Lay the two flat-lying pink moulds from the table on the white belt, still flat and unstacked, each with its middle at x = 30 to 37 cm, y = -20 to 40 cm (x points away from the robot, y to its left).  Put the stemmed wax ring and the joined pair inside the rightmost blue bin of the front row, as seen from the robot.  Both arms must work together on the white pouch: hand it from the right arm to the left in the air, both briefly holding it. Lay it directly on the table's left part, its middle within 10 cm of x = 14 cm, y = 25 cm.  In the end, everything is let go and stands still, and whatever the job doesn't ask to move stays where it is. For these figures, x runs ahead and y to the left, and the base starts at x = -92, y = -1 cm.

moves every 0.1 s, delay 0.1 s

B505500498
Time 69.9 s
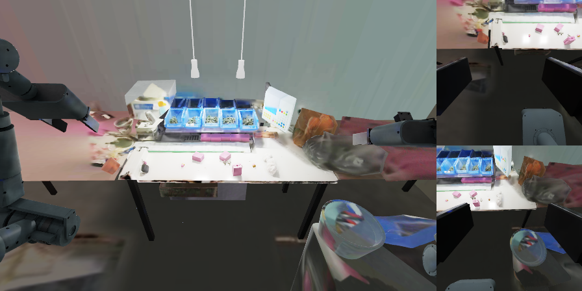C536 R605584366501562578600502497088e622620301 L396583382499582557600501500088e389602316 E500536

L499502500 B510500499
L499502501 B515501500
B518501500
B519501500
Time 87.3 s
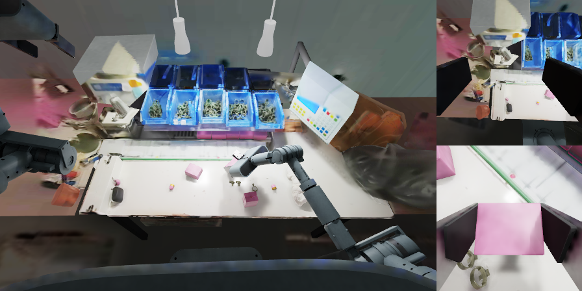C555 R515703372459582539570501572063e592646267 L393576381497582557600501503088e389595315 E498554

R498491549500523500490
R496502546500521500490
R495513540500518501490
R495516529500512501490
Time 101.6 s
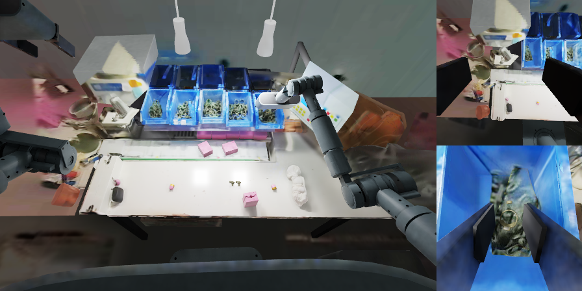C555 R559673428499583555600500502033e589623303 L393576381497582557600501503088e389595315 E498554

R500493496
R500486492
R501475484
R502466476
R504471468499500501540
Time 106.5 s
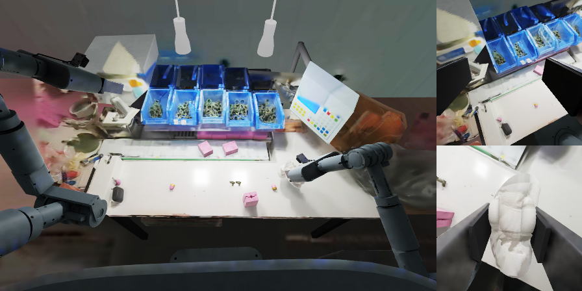C555 R572682351479591536586500550037e624646252 L422601377529571564589504455088e406625294 E498554

R456466518500469500490 L559549486506523490500
R450468514500468501490 L553549486506521492500
R446470510501468501490 L550549485506520492500e477536449
R447474507501467500490 L551548484506520491500e465533453
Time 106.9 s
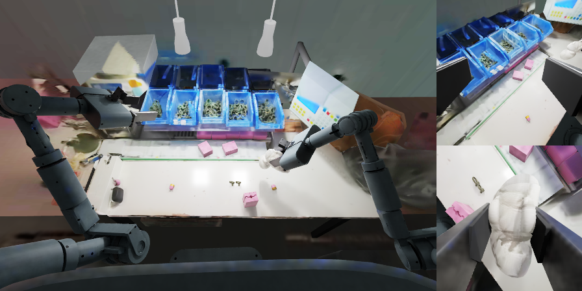C555 R553669357465591521553501585037e619640275 L447620372559557557569501428088e432636274 E498554

R449477507501465500490 L548551482505521492500
R454481506501471500490 L550549483504522491500
R457484505500477500490 L551547484503522490500e469510486
R468489503500485500490 L551544485503522489500e462506500
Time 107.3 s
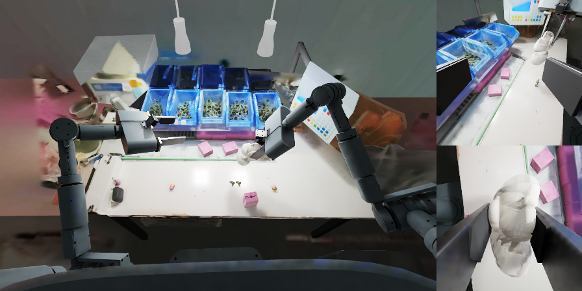C555 R532661359459591503508500600037e609632293 L470640366582542538542501409088e422644260 E498554

R478494502500494500490 L550546484502524490500
R489498501 L547540487501520491500
R497499500 L543531492500517492500
Re495503496 L531520495500511495500e490491524
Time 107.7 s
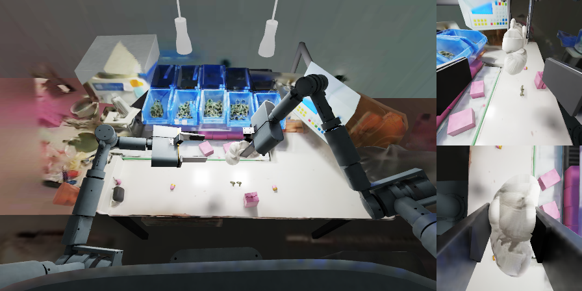C554 R523658359458591498498501600037e602628298 L491659360596528510510500401088e413644264 E498554

Re494504496 L520510498500505498500e487495513
L508506498
L502502500
hold
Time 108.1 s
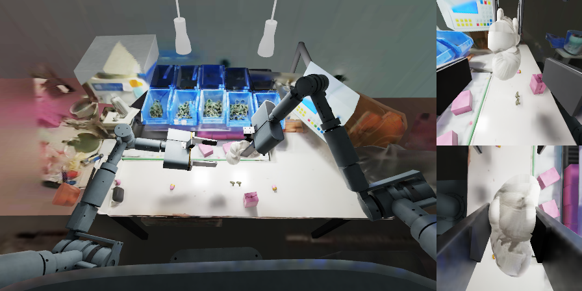C555 R524659359459591499498501600037e601629298 L499663359597524502502500400088e411642271 E498554

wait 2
L507502501
L515503502
L527506504
L535509506e506494511
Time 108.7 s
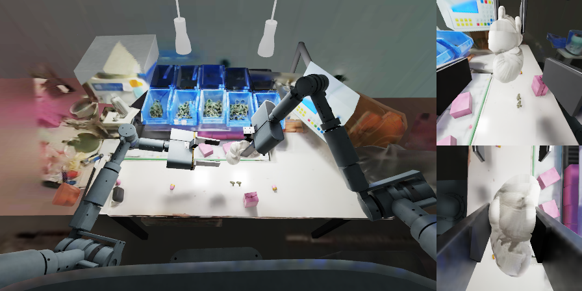C555 R524659359459591499498501600037e601629298 L503664360597524502503500400088e413641272 E498554

L533507503500500499500e502495510
L527507500
L520504500
L514502500
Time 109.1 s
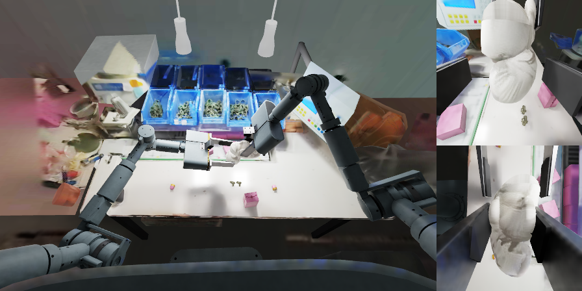C554 R524659359459591499498501600037e601629298 L516668362597524503503500400088e416639276 E498554

L507501500500500500460e492499504
L501500500500500500460e489500503
L499501499500500501460
L500501500500500500460
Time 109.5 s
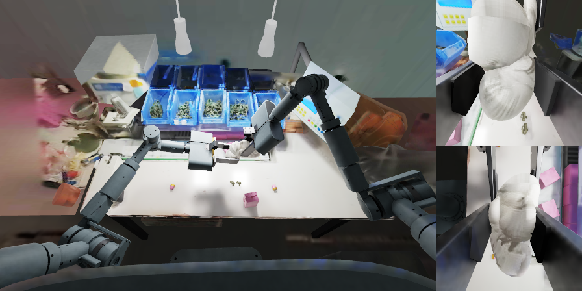C554 R524659359459591499498500600037e601629298 L519668361597523502502500400049e416638277 E498554

L500500500500500500460
L500500501499500500460
L500500500499500500460
hold
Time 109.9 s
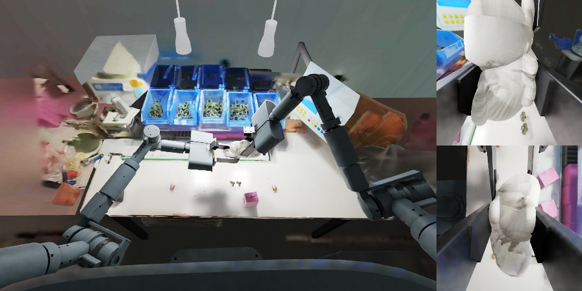C555 R524659360459591499499500600037e601629298 L519668361597523502502500400046e416638277 E498554

hold
hold
hold
R500500500500500500533
R500500500500500500533
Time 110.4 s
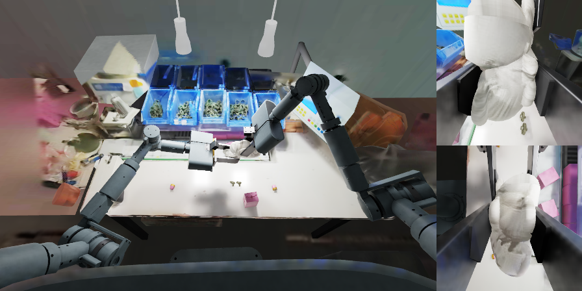C555 R524659359459591499498500600041e601629298 L519668361597523502502499400046e415638277 E498554

R500500500500500500524
Le487499504
R505494500 Le485499505
R509489500 L499502499
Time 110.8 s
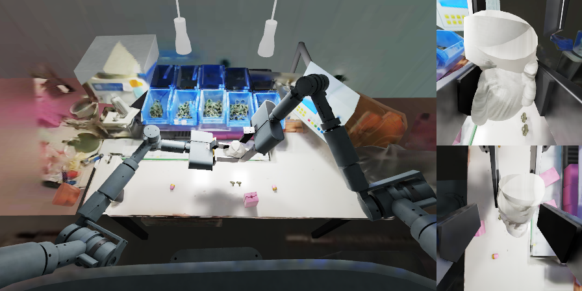C555 R524658359459591498498501600069e601629298 L519668361597523503503500400046e413638278 E498554

R523484501501501500500e508500499 L491501501500499502490
R538480502501502500500e516500498 L484501500500499503490
R549483503500506501500 L471503501500498512490e467502498
R558489503500510501500 L460505502499496521490e458500500
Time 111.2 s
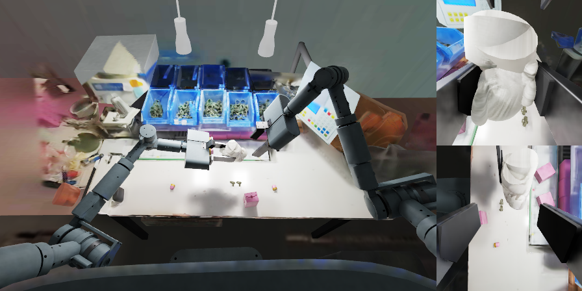C555 R536651359458591500500500600069e606628297 L514668362596529504504499400046e408638278 E498554

R552495502500513500500 L453508502499495529490
R543499502500515499500 L450510505498493535490
R527500501500511500500 L450510506497493536490
R515500500500508500500 L452510507496493535490
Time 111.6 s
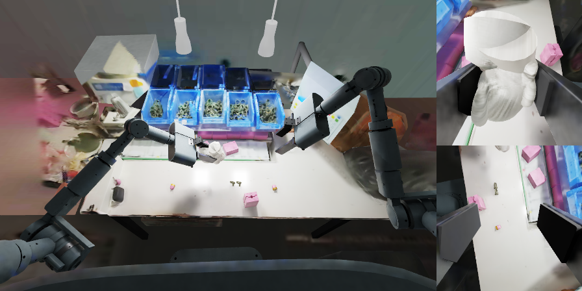C555 R556649360459591507518500598069e617630292 L494673363572569509515498401046e393635282 E498554

R507500500500504500500 L450514508495493534490
L449516508494493534490
L449522506494493531490
L450524505494494527490
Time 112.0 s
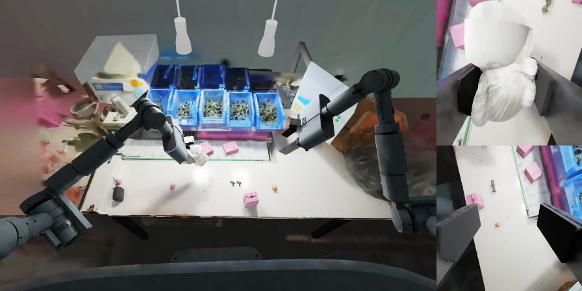C555 R558648360459591509523500597069e619631290 L471680365526596507527500404046e394625295 E498554

L451529499494495523490
L454531495494496519490e509499502
L454533489496498513490e497509491
L456533485497500507490
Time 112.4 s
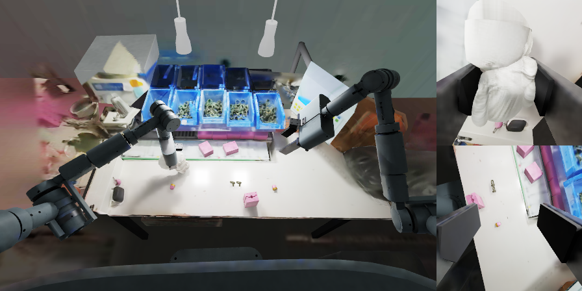C555 R558648360459591509523500597069e619631290 L449693364493600499534501406046e396621299 E498554

L453530482498500504490
L452526482
L461518486
L470512489e482508484
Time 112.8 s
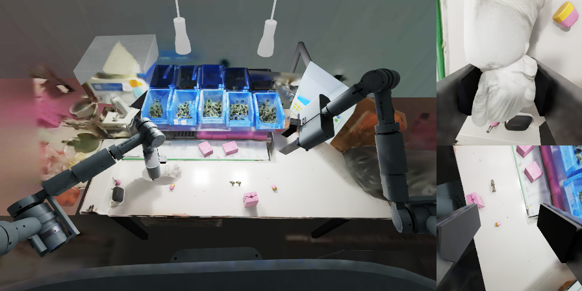C555 R558648360459591509523500597069e619631290 L429705357487599496534500406046e386626292 E498554

L481507493e490506489
L488504494
L494501497499500501532
L498501499500500501532
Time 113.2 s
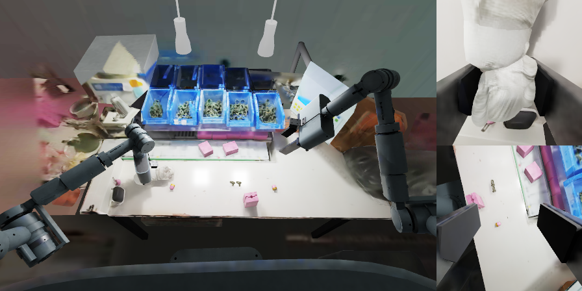C555 R558648360459591509523500597069e619631290 L422708354487599496534501406050e380628287 E498554

L500500500500500500523
hold
hold
hold
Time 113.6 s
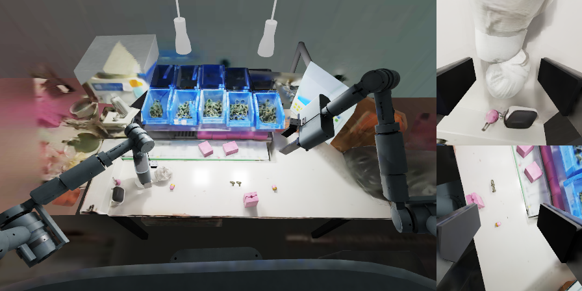C555 R558648360459591509523500597069e619631290 L422708354487599496534501406077e380628288 E498554

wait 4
R494506498500499500492 L500493500
R489511497500497500492 L499486501
R478525493500493500500 L498473500
R467536490500489500500 L497462499
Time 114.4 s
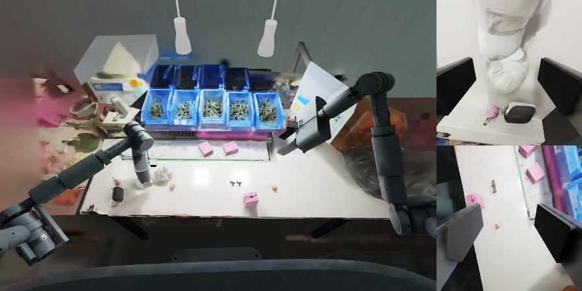C555 R555652359459591509520500598063e618632289 L422703354487599496534500406077e379627288 E498554

R460544487499487500500 L495457495
R456547487499486500500 L494456491
R457550486499485500500 L495469492
R458551487499485500500 L497481495
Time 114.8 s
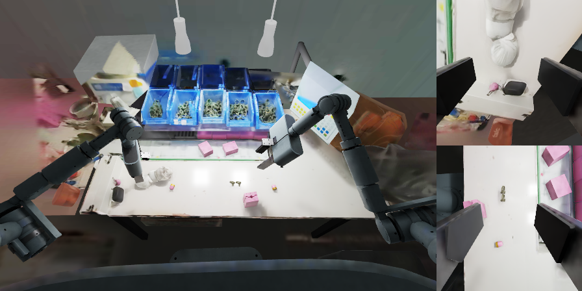C555 R538671354458591500499500600062e610636286 L420685351487599496534500406077e375625289 E498554

R463548488499487500500 L498491498
R469545490499488500500
R480532493499493500500
R489520495500498500500
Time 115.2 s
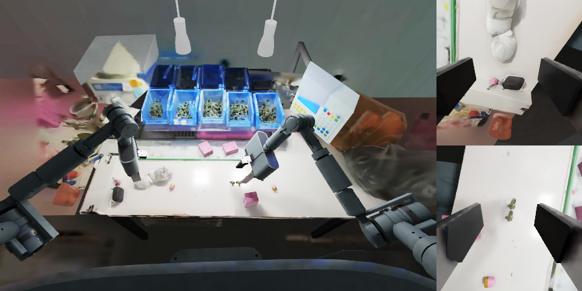C555 R523692350458590491481501598062e602638285 L419682350487599496534500406077e374625289 E498554

R495510498
R499503499
hold
hold
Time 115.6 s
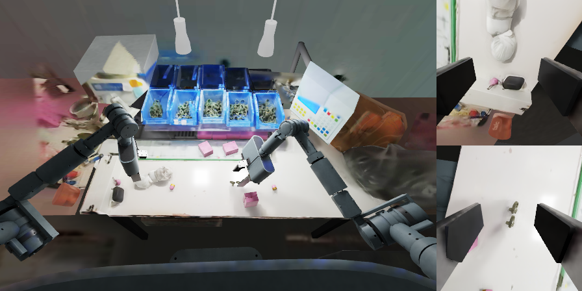C555 R521695349458590491480501598062e600639284 L419682350487599496534500406077e374625289 E498554

R498509499499498500500
R497518498499496500500
R496526497
R494531497500498500500
R496524497
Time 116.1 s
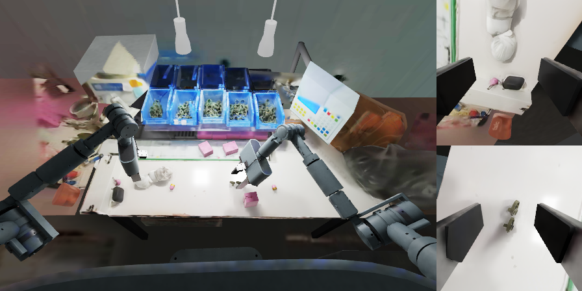C555 R520704349458590489476500597062e599639284 L419682350487599496534500406077e374625289 E498554

R498516498
R499508499500500499460
R499501499500500500460
R499500500500500500460
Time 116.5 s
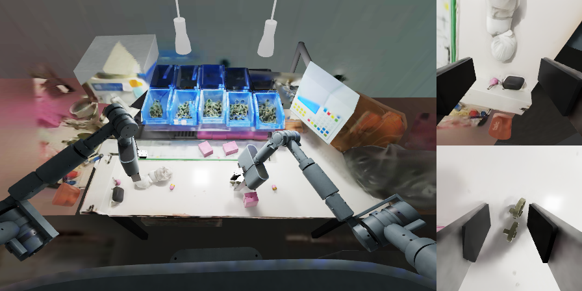C555 R519710348459591489475501597036e597640283 L419682350487599496534500406077e374625289 E498554

R500500500500500500473
R500500500500500500478
R500500500500500500479
R500500500500500500478
hold
R502492502500501500490
R503485504500503500490
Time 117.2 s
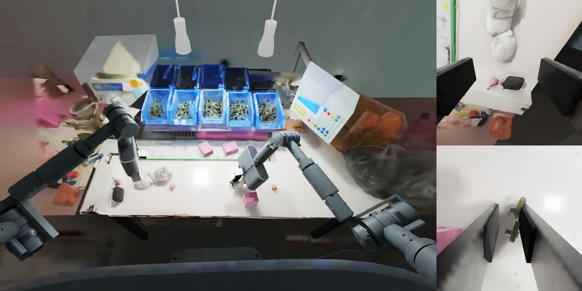C555 R519710348459591489475501597022e597640283 L419682350487599496534500406077e374625289 E498554

R507474512500509501490
R511464519499515502490
R514458529500522503490
R516455535501528504490
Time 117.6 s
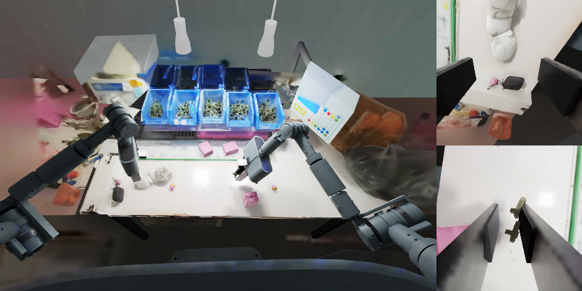C555 R522697355456589495493502600022e600639283 L419682350487599496534500406077e374625289 E498554

R517456537501529504490
R517458539501529504490
R517459541502530504490
R518461541502530504490
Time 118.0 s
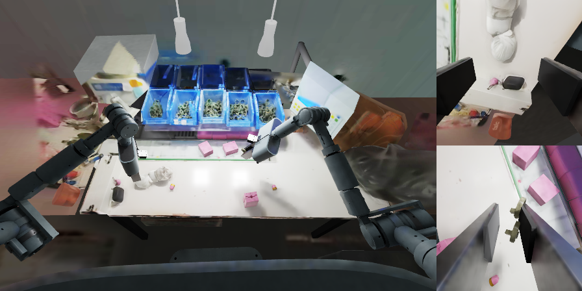C555 R529678371454587517538502592022e602638284 L419682350487599496534500406077e374625289 E498554

R519463543503529503490
R519465546503529503490
R520468549503528503490
R522471551504527502490
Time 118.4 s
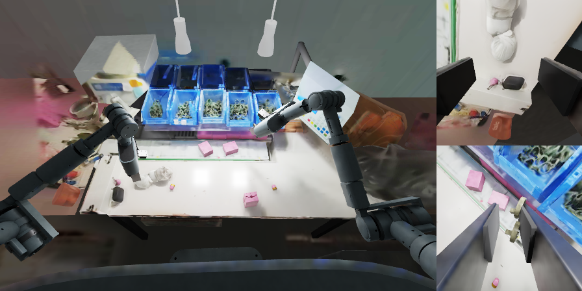C555 R539663391464584540576501565022e599636288 L419682350487599496534500406077e374625289 E498554

R525478553504527502490
R526484554504526502490
R524497546503523501490
R522507539503521501490
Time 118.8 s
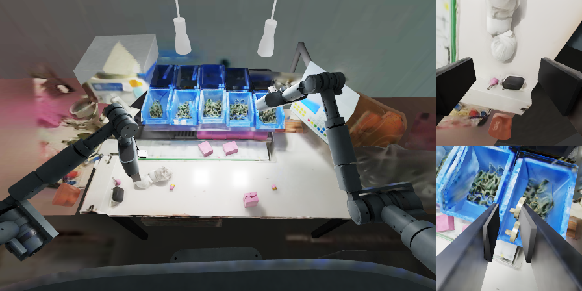C555 R550655415482580557596501529022e593630296 L419682350487599496534500406077e374625289 E498554

R518520528503518500490
R514530520503514500490
R508528514502508500490
R504525508500504500490
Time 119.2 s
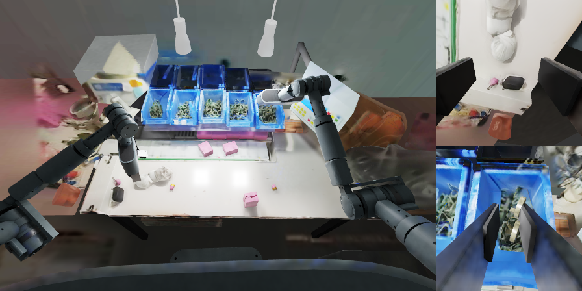C555 R558664427497577564600500505022e589628298 L419682350487599496534500406077e374625289 E498554

R502518506
R500512504
R500506501500500500514e494500499
R500501500500500500512e494501498
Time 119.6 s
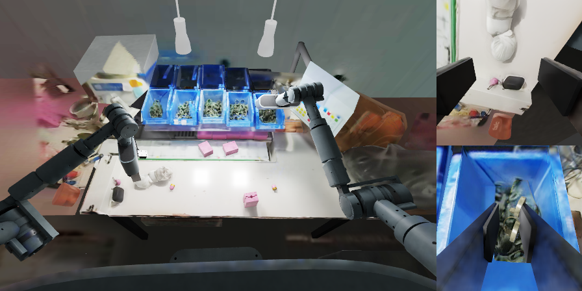C555 R558671429498577564600500502025e588628298 L419682350487599496534500406077e374625289 E498554

R499500500500500500506
hold
hold
hold
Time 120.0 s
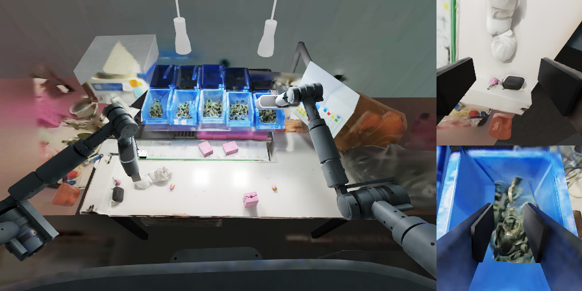C555 R558671429499577563600500502035e587628298 L419682350487599496534500406077e374625289 E498554

hold
hold
R500493496
R499485491
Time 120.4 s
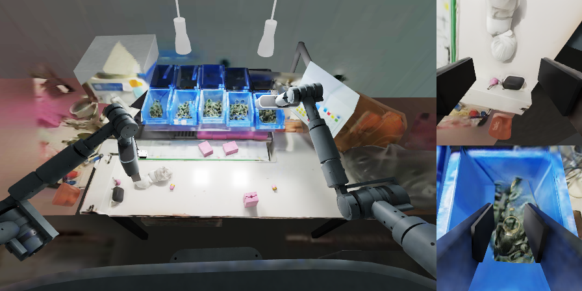C555 R558670429498577563600500502035e587628297 L419682350487599496534500406077e374625289 E498554

R498470483
R498459475
R500457468
R502458463
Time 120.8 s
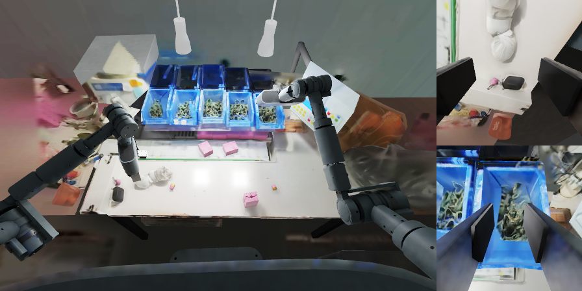C555 R557657420498577563600500503035e587630295 L419682350487599496534500406077e374625289 E498554

R502471473
R502483484
R502493492
R500498499
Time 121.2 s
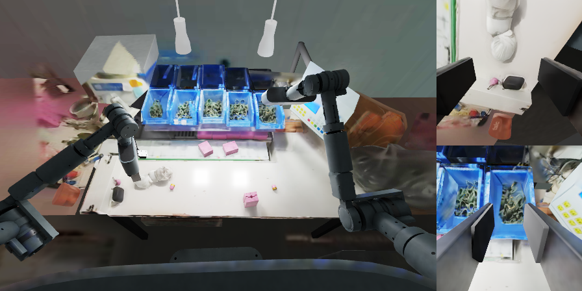C555 R558645409498577564600500503035e588633292 L419682350487599496534500406077e374625289 E498554

hold
hold
hold
hold
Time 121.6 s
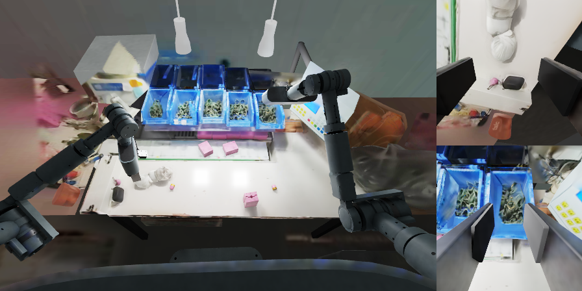C555 R558645409498577564600500503035e588633292 L419682350487599496534500406077e374625289 E498554

hold
hold
hold
hold
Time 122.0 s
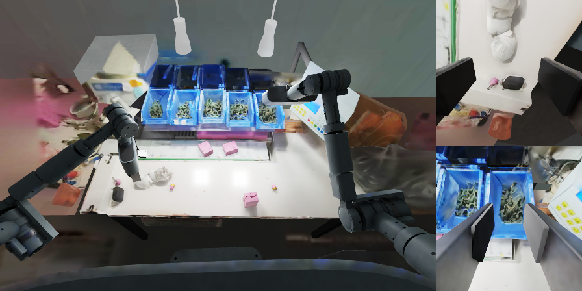C555 R558645409498577564600500503035e588633292 L419682350487599496534500406077e374625289 E498554

hold
hold
hold
hold
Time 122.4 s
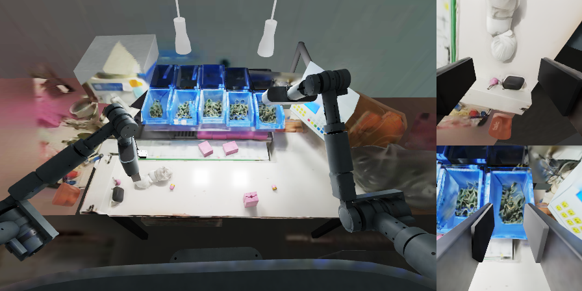C555 R558645409498577564600500503035e588633292 L419682350487599496534500406077e374625289 E498554

done
